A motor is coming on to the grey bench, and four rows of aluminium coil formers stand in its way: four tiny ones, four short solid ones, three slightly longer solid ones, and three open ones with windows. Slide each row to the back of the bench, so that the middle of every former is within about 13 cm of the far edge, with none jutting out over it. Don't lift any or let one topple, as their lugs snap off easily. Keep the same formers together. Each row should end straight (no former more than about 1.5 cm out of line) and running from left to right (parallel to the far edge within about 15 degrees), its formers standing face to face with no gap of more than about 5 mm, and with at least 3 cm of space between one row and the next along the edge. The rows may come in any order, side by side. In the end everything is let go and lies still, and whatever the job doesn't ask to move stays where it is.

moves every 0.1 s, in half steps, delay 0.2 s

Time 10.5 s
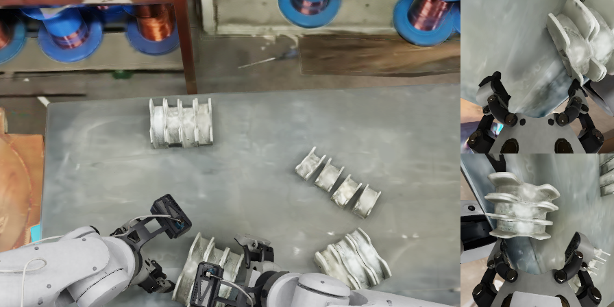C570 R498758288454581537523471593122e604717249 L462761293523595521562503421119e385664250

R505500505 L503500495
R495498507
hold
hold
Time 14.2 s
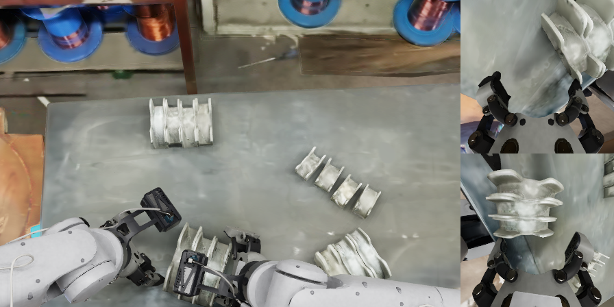C570 R494758290460585534525474593122e596712256 L458761296522595521560504420120e383664247

R471488521508500501500 L481500509
R465490525508502499500 L475500510
R460488530512502498500 L470500515
R456488531512502500500 L468498519
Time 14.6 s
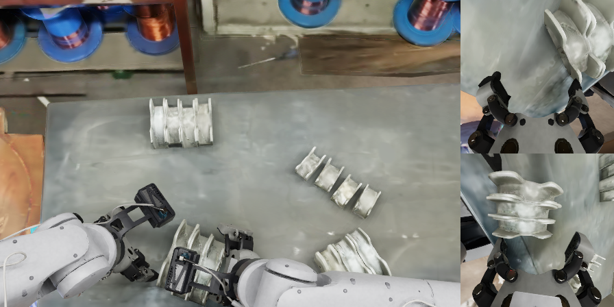C570 R491757292462585536525472593122e593708260 L455761298522595522560504420120e382665245

R454488533512502500500 L467498521502500498500
R455488535512502500500e455472523 L467498521
R455486535512502500500e455468523 L469500523
R455484537514502500500 L469500525
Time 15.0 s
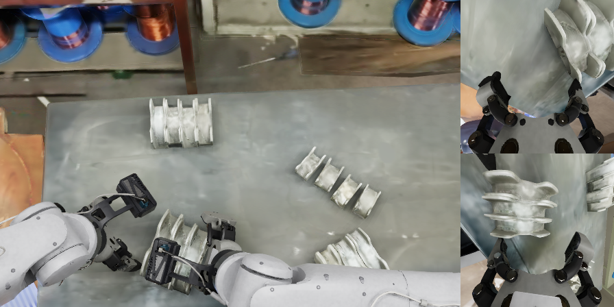C570 R484756298464583543526465590122e585707264 L447761303522595522560505420119e379667242

R453484539514500502500 L468498527
R454486541514500502500 L468498529500498500500
R452486546516500502500 L468498533
R452486546516500502500 L469498535
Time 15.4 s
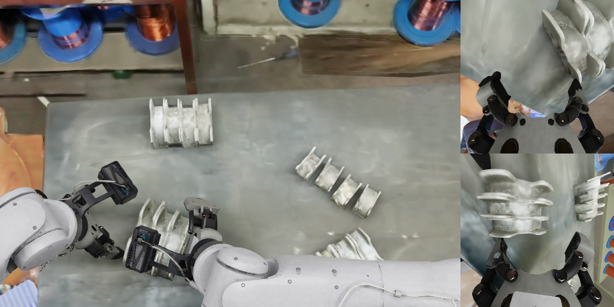C570 R476755305466580550527458587122e576703267 L439761308522595523561505421119e378668240

R450484548517500504500 L471500539
R451484550517500504500 L472500543502500498500
R453484551517498504500 L472498545
R451486552517496504500 L475498546
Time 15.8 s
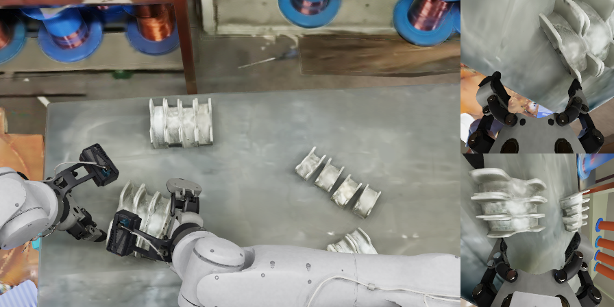C570 R469753315466574558528449581122e568702269 L430761316521595523561506421119e379668242

R453486553519496505500 L477498552
R456486555519496505500 L480498554
R460488555517496506500 L484496555502500498500
R460490555517496504500 L484496557
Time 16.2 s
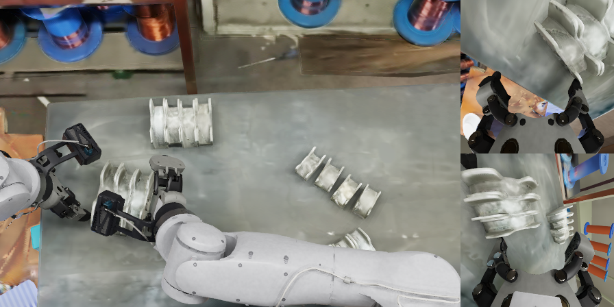C570 R461751326464566566528440575122e561702269 L423761326521595523561506421119e381667246

R462490554517494504500 L488496556
R462490554517492506500 L488498558502498498500
R467490553517492506500 L493498560
R467492551517492504500 L495498559
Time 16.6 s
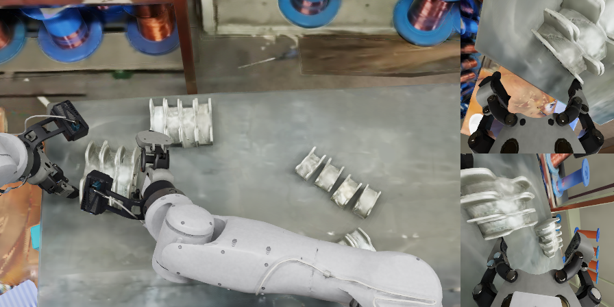C570 R455750338461557572527432568122e554703269 L417761337520595524562506422119e386668253

R472494543513494504500 L499496551
R477494534511494504500 L502498542
R487498520507494503500 L506500527
R495500509 L506500515
